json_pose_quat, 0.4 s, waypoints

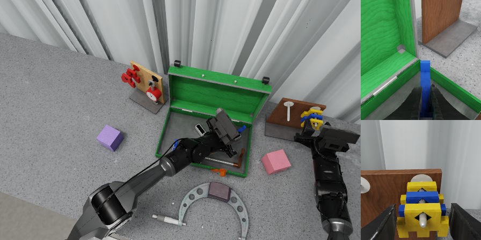R 579 -304 161, 96 6 -26, 6 -100 0, 52. L 516 -74 81, 63 -61 -48, -70 -71 0, 9. Camera 156 12 807, 43 13 -89, 29 -96 0
{"right": {"position": [0.579, -0.304, 0.161], "rotation": [0.018, -0.793, -0.021, -0.608], "gripper": 0.052}, "left": {"position": [0.516, -0.074, 0.081], "rotation": [0.191, 0.796, -0.327, 0.471], "gripper": 0.009}}

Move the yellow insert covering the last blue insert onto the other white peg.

{"right": {"position": [0.583, -0.302, 0.162], "rotation": [0.019, -0.791, -0.023, -0.611]}, "left": {"position": [0.516, -0.074, 0.071], "rotation": [0.190, 0.802, -0.326, 0.463], "gripper": 0.000}}
